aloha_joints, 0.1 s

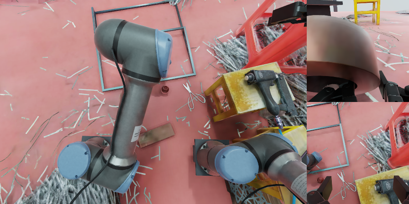R joints -73 -55 -112 -76 82 14, 378 -330 605, 47 0 -88, 1 -100 0, 87. L joints -107 -151 -92 -106 120 -175, 328 171 69, -66 73 -16, 74 67 0, 36. Camera 77 5 945, 23 1 -97, 3 -100 0
[-1.867, -2.635, -1.612, -1.850, 2.101, -3.063, 0.41, -1.273, -0.957, -1.952, -1.327, 1.437, 0.240, 0.99]

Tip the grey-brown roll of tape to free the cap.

[-1.871, -2.691, -1.548, -1.944, 2.103, -3.102, 0.00, -1.273, -0.957, -1.952, -1.327, 1.437, 0.240, 0.99]
